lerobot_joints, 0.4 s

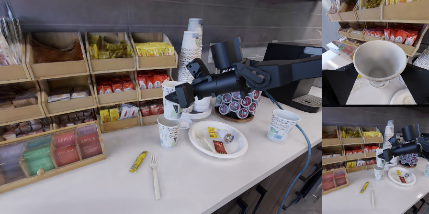R joints 29 110 89 -3 -4 4, 501 292 216, 76 50 -41, 51 -86 -9, 77. Camera 99 537 417, 80 -38 -47, -43 -90 2
{"j1.pos": 29.2, "j2.pos": 110.3, "j3.pos": 88.7, "j4.pos": -2.8, "j5.pos": -3.6, "j6.pos": 4.2, "grip.pos": 90}

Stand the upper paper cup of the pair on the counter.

{"j1.pos": 29.1, "j2.pos": 108.7, "j3.pos": 87.0, "j4.pos": -2.8, "j5.pos": -3.7, "j6.pos": 4.2, "grip.pos": 87}
